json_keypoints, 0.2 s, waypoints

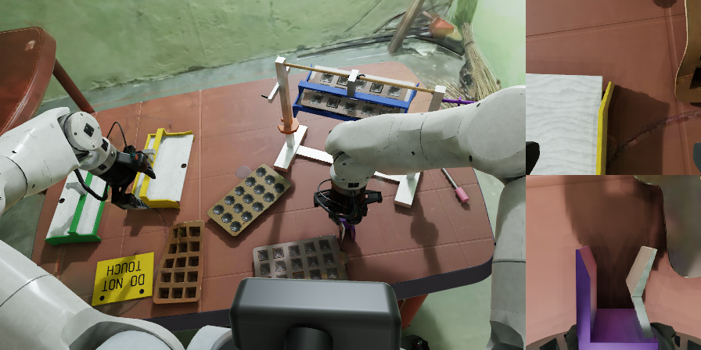R 410 -60 35, -9 0 -100, -10 100 0, 32. L 435 425 118, 7 -23 -97, -100 -6 -6, 82. Camera -4 -11 851, 54 17 -82, 9 -99 -14
{"right": {"points": [421.0, -59.3, 154.5, 412.8, -85.5, 34.9, 407.7, -34.2, 35.1]}, "left": {"points": [426.3, 452.0, 234.7, 384.2, 421.5, 115.2, 485.7, 427.6, 121.2]}}

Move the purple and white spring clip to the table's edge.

{"right": {"points": [421.1, -59.4, 170.6, 411.3, -70.0, 51.0, 409.3, -50.1, 51.1]}, "left": {"points": [426.3, 451.9, 234.7, 384.1, 421.4, 115.2, 485.9, 427.6, 121.3]}}
